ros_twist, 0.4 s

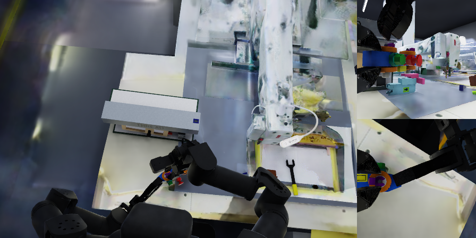R 315 7 165, -18 26 -95, 87 50 -3, 20. L 288 50 105, 79 -61 5, 4 -4 -100, 26. Camera 62 -41 1441, 37 2 -93, 9 -100 1

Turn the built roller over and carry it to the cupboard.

right_twist: {linear: {x: 0.075, y: -0.146, z: 0.110}, angular: {x: 0.30, y: -0.49, z: -0.07}}
right_gripper: {position: 0.019}
left_twist: {linear: {x: 0.003, y: 0.003, z: 0.089}, angular: {x: 0.40, y: -0.61, z: 0.00}}
left_gripper: {position: 0.000}
